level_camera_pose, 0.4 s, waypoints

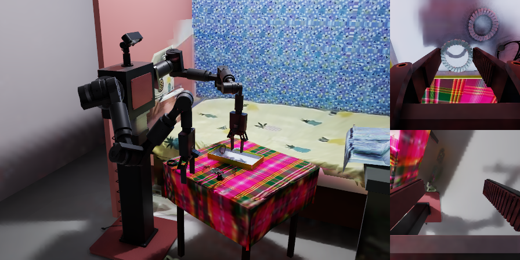R -29 710 1335, 2 100 0, -35 0 -94, 86. L 240 789 1838, 0 100 0, -83 0 56, 51. Camera 847, 0 34 94, 100 0 0
R493677584502600500465500406086 L560697709500600500417500556051

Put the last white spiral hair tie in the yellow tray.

R493677584502600499466500406086 L560701710501600500417501556046
